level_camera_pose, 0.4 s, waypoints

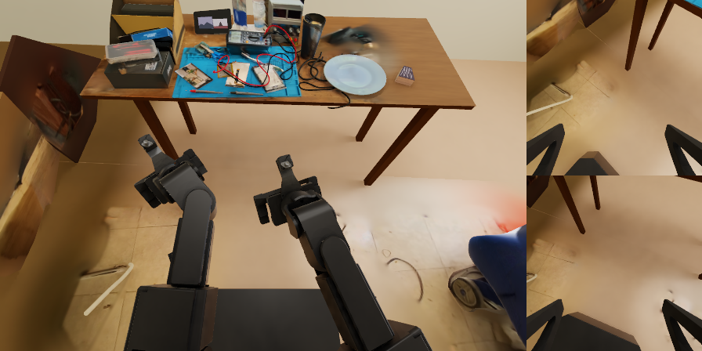R 46 508 246, -25 71 66, 93 0 36, 99. L -229 509 292, -48 71 52, 73 1 68, 99. Base. Camera 600, 1 87 50, 100 -1 0
R512627312475571566593500536099 L443627323452571552573501568099 B500500500

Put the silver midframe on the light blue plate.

R511627312475571566593500536099 L443627323452571551573501568099 B521499500
